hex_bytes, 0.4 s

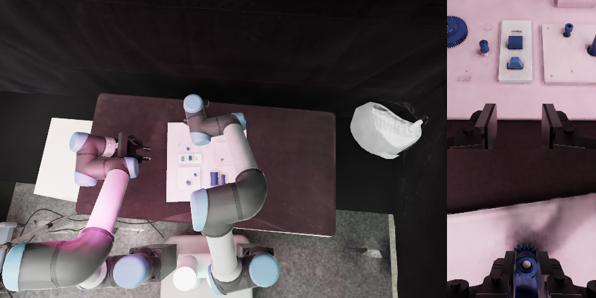R -108 1404 481, 0 100 0, 99 0 -12, 13. L -321 1287 321, 71 71 2, 3 -1 -100, 30. Camera 1445, 1 97 26, 100 -1 0

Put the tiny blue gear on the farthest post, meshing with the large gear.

7F88007F1800800800B33800800800800800800A49
